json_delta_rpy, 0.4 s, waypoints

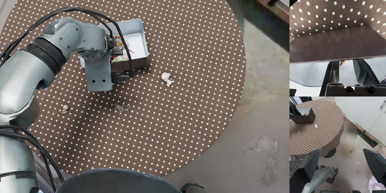R 156 -277 192, 75 35 -56, 36 -93 -10, 82. L 364 146 32, 23 5 -97, -19 98 0, 21. Camera 103 7 718, 25 4 -97, 16 -99 0

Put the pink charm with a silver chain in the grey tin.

{"right": {"position": {"x": 0.0, "y": 0.0, "z": 0.1}}, "left": {"position": {"x": 1.3, "y": 0.4, "z": 2.0}, "rotation": {"roll": 0.3, "pitch": -0.2, "yaw": 0.0}}}
